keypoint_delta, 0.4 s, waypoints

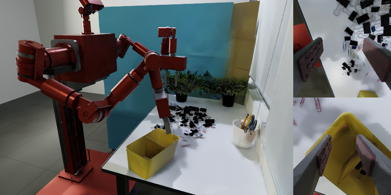R 88 403 726, 24 97 2, 3 1 -100, 34. L 152 334 1165, 0 100 -1, 85 0 -53, 54. Camera 544, 0 34 94, 100 0 0

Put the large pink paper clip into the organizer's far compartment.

R570542554510496502523496515 L500500500496500503504500498
